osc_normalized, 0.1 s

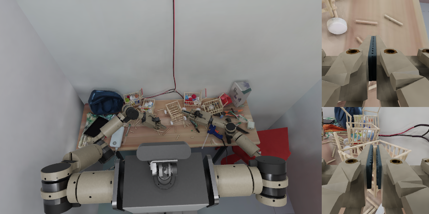R 504 -157 134, 52 82 -24, 85 -52 7, 4. L 429 -18 64, -8 -69 -72, -99 0 10, 0. Camera -147 7 1267, 52 -1 -85, -4 -100 -2

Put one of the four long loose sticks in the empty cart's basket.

[0.000, 0.000, 0.000, 0.000, 0.000, 0.000, 0.95, 0.000, 0.061, -0.052, 0.106, -0.060, -0.107, 1.00]
